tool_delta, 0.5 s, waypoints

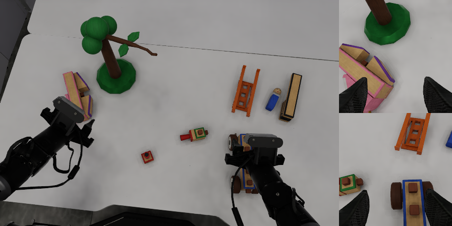R 207 729 181, -7 69 72, 100 10 0, 54. L -244 720 256, 21 72 67, 81 26 -52, 57. Camera 870, 0 94 35, 100 0 0

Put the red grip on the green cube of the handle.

R594512573509495507501 L483619530457512525499
